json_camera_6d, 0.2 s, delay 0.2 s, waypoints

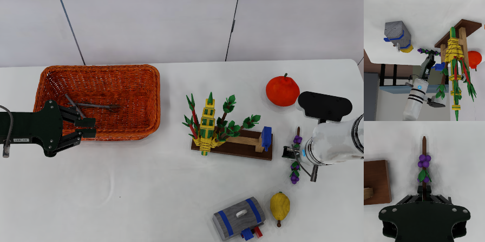R 274 88 815, 8 19 98, 97 21 -12, 6. L -151 11 550, 94 1 35, -18 -86 48, 13. Camera 764, 0 -50 -87
{"right": {"position": [0.274, 0.088, 0.815], "rotation": [0.224, -0.961, 0.163, 0.971, 0.207, -0.118], "gripper": 0.006}, "left": {"position": [-0.151, 0.011, 0.550], "rotation": [-0.306, 0.514, 0.801, -0.175, -0.858, 0.483], "gripper": 0.013}}

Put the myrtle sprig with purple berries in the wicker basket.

{"right": {"position": [0.261, 0.075, 0.752], "rotation": [0.218, -0.963, 0.157, 0.973, 0.202, -0.110], "gripper": 0.000}, "left": {"position": [-0.142, 0.040, 0.574], "rotation": [-0.478, 0.388, 0.788, -0.001, -0.897, 0.441], "gripper": 0.013}}
